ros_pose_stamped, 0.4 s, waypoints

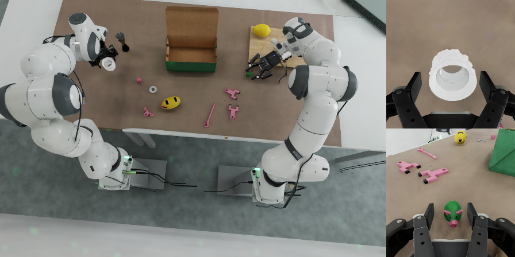R 501 -272 19, -50 77 -39, 84 54 -1, 55. L 483 487 47, 0 -1 -100, 56 -83 1, 81. Camera -141 -8 1182, 26 1 -97, 8 -100 1
right_pose: {position: {x: 0.5008, y: -0.2723, z: 0.0194}, orientation: {x: -0.399, y: -0.732, z: -0.261, w: 0.486}}
right_gripper: {position: 0.0550}
left_pose: {position: {x: 0.4827, y: 0.4866, z: 0.0466}, orientation: {x: 0.957, y: 0.292, z: 0.000, w: 0.003}}
left_gripper: {position: 0.0813}

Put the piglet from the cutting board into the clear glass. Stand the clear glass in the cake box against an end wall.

right_pose: {position: {x: 0.5039, y: -0.2712, z: 0.0183}, orientation: {x: -0.397, y: -0.732, z: -0.263, w: 0.487}}
right_gripper: {position: 0.0548}
left_pose: {position: {x: 0.4835, y: 0.4867, z: 0.0452}, orientation: {x: 0.957, y: 0.290, z: 0.000, w: 0.001}}
left_gripper: {position: 0.0816}
